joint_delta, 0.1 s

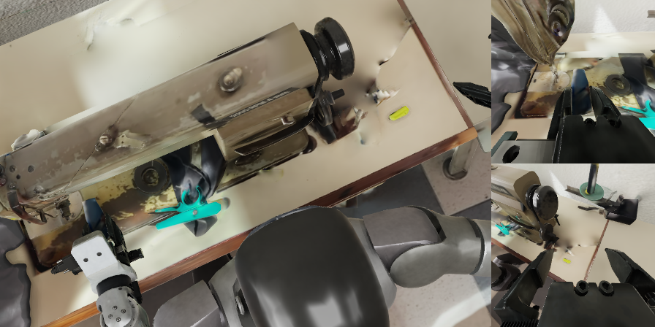R joints 36 -69 -79 -5 37 50 84, 175 -340 213, 70 40 -60, 50 -87 0, 81. L joints 39 16 30 -58 -32 40 -10, 184 236 56, 90 2 -43, 2 -100 -1, 26. Camera 30 52 912, 18 -7 -98, -36 -93 0

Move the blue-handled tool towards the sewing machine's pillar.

L544556507611509382376474
